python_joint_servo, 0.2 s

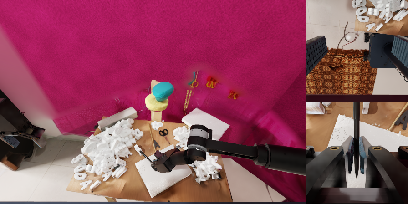R joints -33 65 -92 45 51 29, 435 -10 105, 32 37 -87, 75 -67 -1, 8. L joints -20 6 -112 80 -106 151, 375 425 376, 1 -2 -100, 0 -100 2, 84. Torso joints 270. Base. Camera 107 0 838, 73 0 -68, 0 -100 1
right.servo_j([-0.584, 1.142, -1.613, 0.786, 0.896, 0.509])
right.gripper.move(0.008)
left.servo_j([-0.342, 0.109, -1.946, 1.393, -1.858, 2.633])
left.gripper.move(0.084)
torso.move(0.270)
base.move(0.000, 0.000, 0.000)

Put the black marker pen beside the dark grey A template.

right.servo_j([-0.605, 1.059, -1.682, 0.615, 0.916, 0.806])
right.gripper.move(0.003)
base.move(0.000, 0.000, -0.001)
